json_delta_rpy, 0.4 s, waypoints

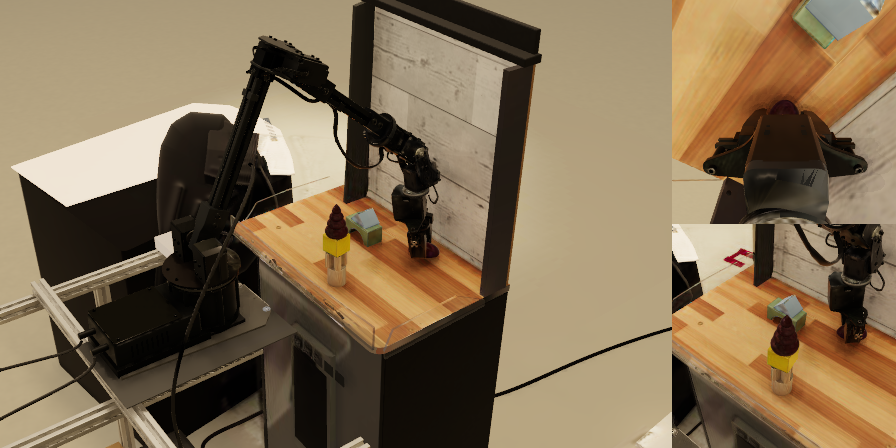R 360 -38 24, 9 -10 -99, 78 63 1, 30. Camera -432 -883 775, 51 68 -53, 80 -60 0

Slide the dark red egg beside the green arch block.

{"arm": {"position": {"x": 5.1, "y": 48.7, "z": -3.5}, "rotation": {"roll": 0.3, "pitch": 0.6, "yaw": 14.2}, "grip": 0.00}}
